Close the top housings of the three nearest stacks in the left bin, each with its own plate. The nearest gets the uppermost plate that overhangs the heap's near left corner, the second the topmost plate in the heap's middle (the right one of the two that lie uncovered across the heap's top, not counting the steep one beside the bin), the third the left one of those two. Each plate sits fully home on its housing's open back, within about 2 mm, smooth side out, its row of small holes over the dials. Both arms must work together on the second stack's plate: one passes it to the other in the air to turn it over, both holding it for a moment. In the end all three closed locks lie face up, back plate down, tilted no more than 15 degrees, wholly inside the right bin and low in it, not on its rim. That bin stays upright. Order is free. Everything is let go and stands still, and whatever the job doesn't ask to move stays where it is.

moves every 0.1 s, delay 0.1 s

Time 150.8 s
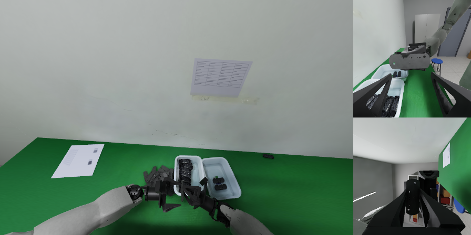C540 R508656305412473538471596500030e629637210 L508663301600499500500501400089e382616235 E500540

L504489501
L503489501500499499500
L502491501
L503493500
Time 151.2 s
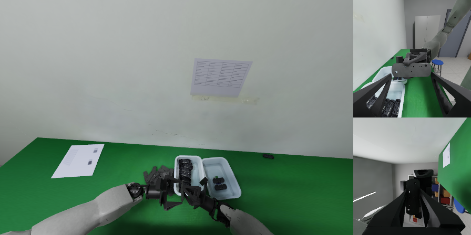C540 R508656305412473538471596500030e629637210 L509659302600497501501501400089e381615235 E500540

L502496499
L502496500
hold
hold
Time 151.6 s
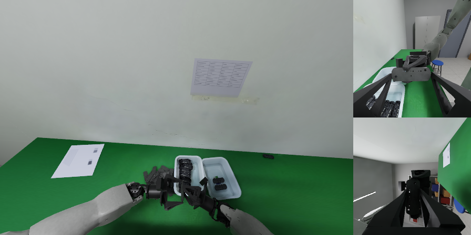C540 R508656305412473538471596500030e629637210 L510657301600497501501501400089e381615235 E500540

hold
hold
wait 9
L500502500500500500494
L500502500500500500494
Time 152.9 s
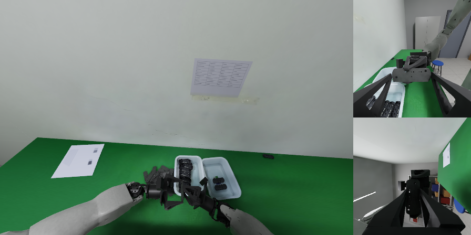C540 R508656305412473538471596500030e629637210 L510656302600497501501501400089e381615235 E500540

L500502500500500500488
L500502500500500500488
L500501500500500500488
L500502500500500500494
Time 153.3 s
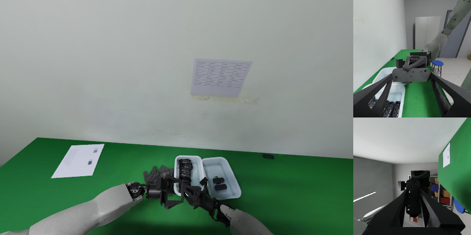C540 R508656305412473539471596500030e629637210 L510656301600497501501501400085e381615235 E500540

L500502500500500500494
L500501500500500500494
L500501500500500500504
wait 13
R501502500500501500526
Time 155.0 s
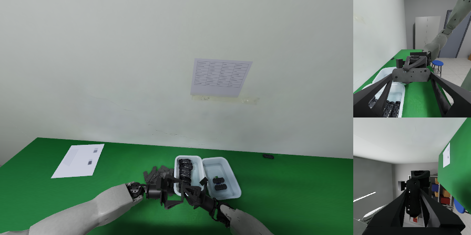C540 R508656305412473539470596500030e629637210 L510656301600497501501501400085e381615235 E500540

R500502500500501500526
R500502499500500500518
hold
hold
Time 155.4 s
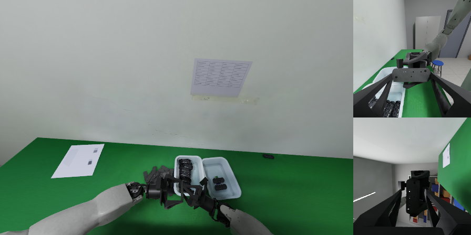C540 R509656305412473539471596500054e629637210 L510656302600497501501501400085e381615235 E500540

L501502499
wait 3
R503502499
R506503498
R511506495 L496502500
R516507493 L492502500
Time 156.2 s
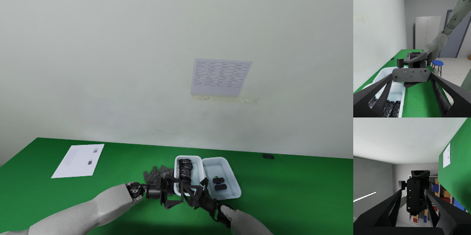C540 R510656304412472539470595500054e630637209 L510656302600497501501501400085e380614235 E500540

R520508491502501499500 L490506502498497502500
R522509490504501497500 L488509503497495504500
R521508490507501495500 L492514506495491507500
R521506493510502494500 L498517505493489510500
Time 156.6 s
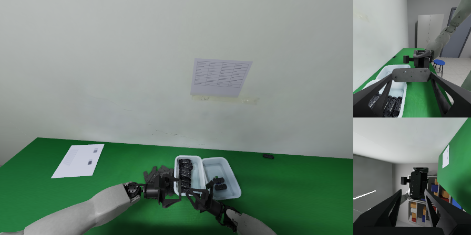C540 R517658301412472539471596504054e635633207 L507658304600501506506499400085e379613234 E500540

R520504494513502494500 L504519504492488511500
R518504494514502493500 L506519504492488511500
R518505494514503492500 L506520504492487512500
R519505494514503492500 L506521504491487512500
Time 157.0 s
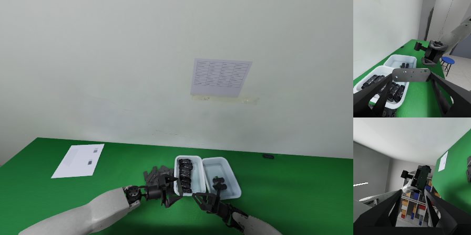C540 R524659299411473536480595523054e640629206 L508664308595518524526491404085e378612232 E500540

R519504494514502493500 L507520503491488511500
R518504494515502493500 L508520504492487511500
R519504495515503492500 L510518504492487510500
R519504494515503492500 L512517503491488510500
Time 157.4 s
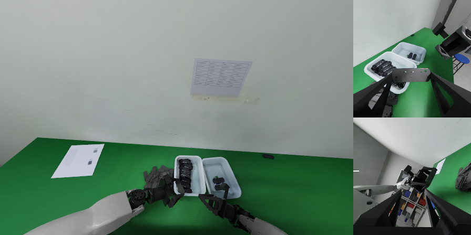C540 R531659297410474534490590543054e644625205 L508672312584537539546487412085e379614231 E500540

R519505493514503493500 L511518504491488510500e517522497
R518504493514502493500 L511518505492487510500e520525496
R518504494514502493500 L512519503491487510500
R519504494515503492500 L513520500490488510500
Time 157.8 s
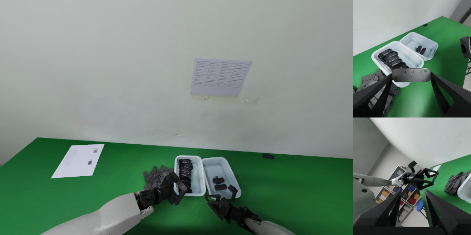C540 R538660294408476532500579561054e648620204 L510679316568555549564487425085e385621231 E500540

R519504495515503492500 L512518503491487510500
R518504493514502492500 L512517506492487510500
R518503493514502493500 L513518504492487510500
R518503494515503493500 L512519504491487510500
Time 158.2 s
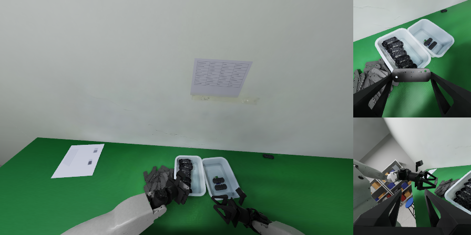C540 R545661292407479531510564576054e652615203 L512686318548570553579491440085e395630232 E500540

R518504493515503493500 L513519504491487509500
R518505493514502493500 L513520504491487510500
R519505494514502492500 L513520504491487510500
R519504495515503492500 L515520503491487509500
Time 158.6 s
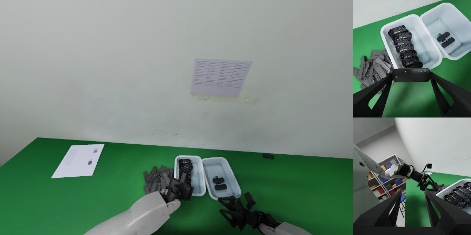C540 R551661290406480529518545587054e656611201 L514693321525582552591499458085e411640232 E500540

R519504494515503492500 L514520504491487509500
R518505493514503493500 L514520503491487510500
R518505493514503493500 L513520504492489508500
R517504494512503494500 L509525500492489508500e594518451
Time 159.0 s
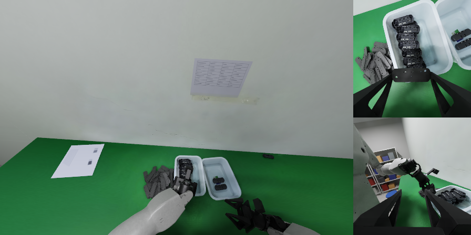C540 R558662288406484529525523594054e659606200 L516697326507588547596508472085e430649229 E500540

R512504496508502495500 L508529494491490508500e577510462
R509501499506502496500e495498488 L507528494492492506500e559504475
R506497499506501498500e494502486 L507523496494495504500e541502487
R505499496504501499500 L507516497496498501500
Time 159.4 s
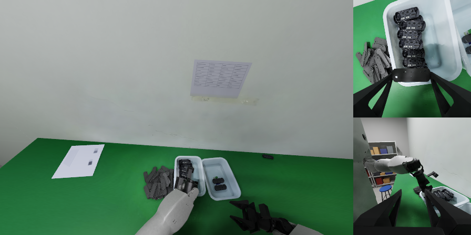C540 R565665287405487529528509595054e660605198 L518706326496591542597513481085e450655219 E500540

R502502492503500499500 L505509498
R503501496503501498500e494503487 L498506503499499501500
R504499499503501498500e492505485 L498505504e507499500
R503500498503502499500 L499504505e507499499
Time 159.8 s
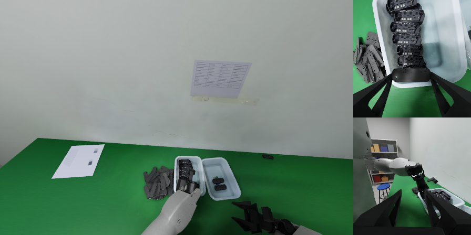C540 R567665286405487529529502596054e659606194 L519712325495592539597514481085e455656219 E500540

R501502494 L501503503
R500501497 L503502499
Re496503494 L502500499
R500498501e496503495 L501498500
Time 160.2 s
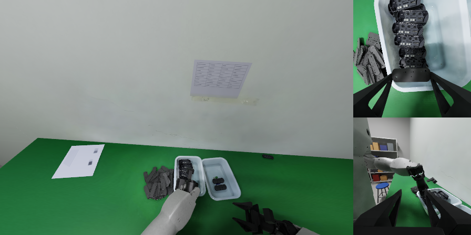C540 R567665285405488529529500596054e658607191 L518713327494592539597514482085e456656219 E500540

L502498500
L502499500
hold
R501498501
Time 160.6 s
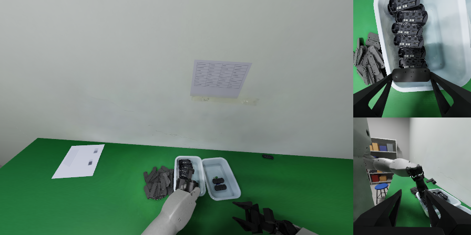C540 R567665285405487530530500595054e657608190 L519713326494592539597514482085e457656219 E500540

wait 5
L500498499
L500500500
L501502502
L501506504500499501500
L500507506
L501504507
L501502506e508499500
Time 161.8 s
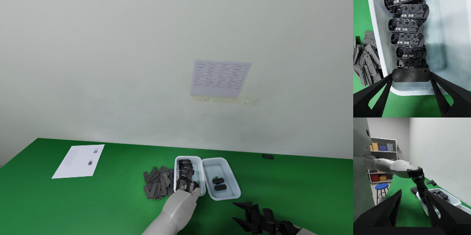C540 R567665285405487530530500595054e657608190 L519716327493592538597515482085e458656220 E500540

L500503505e508499499
L501504503
L502505500
L500504501
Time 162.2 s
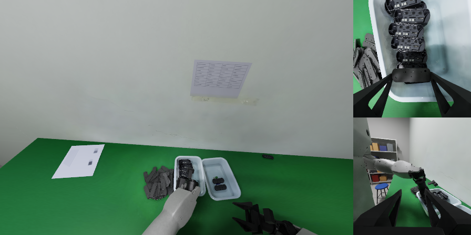C540 R567665285405487530530500595054e657608190 L519718329493592539597515482085e459656221 E500540

L499502503
L499500502
L499498502e504499498
L499498502e504499498
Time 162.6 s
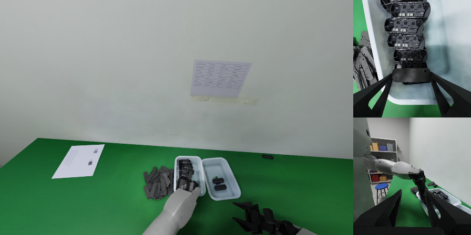C540 R567665285405487530530500595054e657608190 L519720329493592539597515482085e460656221 E500540

L500498501
hold
L501499498
hold
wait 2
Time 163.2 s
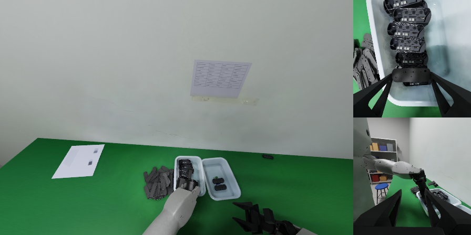C540 R567665285405487530530500595054e657608190 L519719330493591540597515483085e460656221 E500540

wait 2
L500500500
L499501500
L499503500
L499504501
L499505501
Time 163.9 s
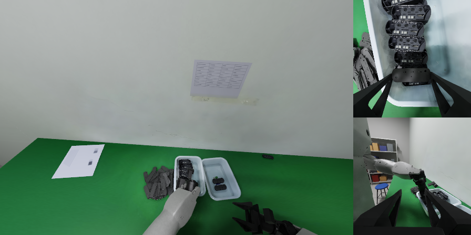C540 R567665285405487530530500595054e657608190 L519720330493592539597515482085e460656221 E500540

L498504502
L498503502
L498501502e503499498
L499499503e504499498
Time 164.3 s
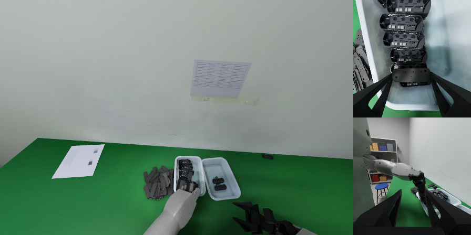C540 R567665285405487530530500595054e657608190 L520723329494592538597514482085e461656221 E500540

L498499502
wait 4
L500499500
L500500501
L500501501501500500500
L499502502
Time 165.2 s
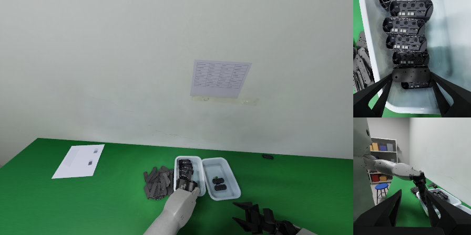C540 R567665285405487530530500595054e657608190 L519722330493592540597515482085e461656221 E500540

L498502502
L498502502
L497502501
L497501500
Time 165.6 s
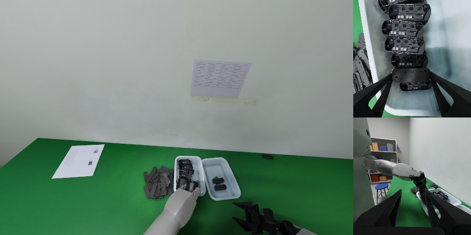C540 R567665285405487530530500595054e657608190 L520723331494591541597515483085e461656221 E500540

L498501499
L498501500
L498501500
L498501499
L498500499
L499500498
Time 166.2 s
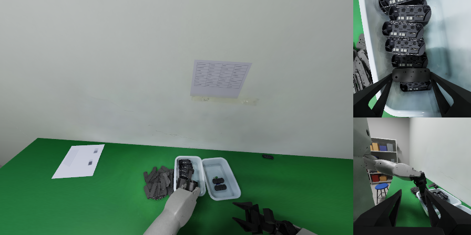C540 R567665285405487530530500595054e657608190 L520723332494591541597515483085e462656222 E500540

L499500499
L499500499
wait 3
L499499499
L499498499
L500494498
L501492498
L500488496
L500484496
L500481496
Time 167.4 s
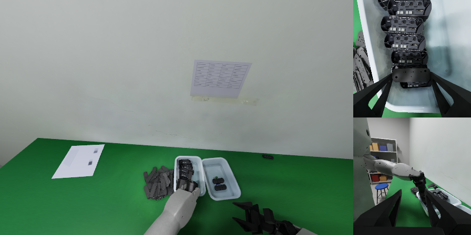C540 R567665285405487530530500595054e657608190 L519722329493592539597515482085e461656220 E500540

L502480497503500499500
L502485500503500499500
L501491502e504499494
L501495506e505499498
